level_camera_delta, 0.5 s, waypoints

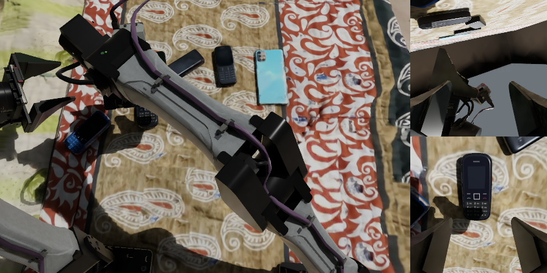R -157 559 300, -6 88 48, 99 1 10, 78. L -320 511 313, 65 61 44, -39 -23 89, 77. Camera 646, -4 94 35, 100 4 0

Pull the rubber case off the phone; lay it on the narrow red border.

R496519503501501498499 L495484497491486474501
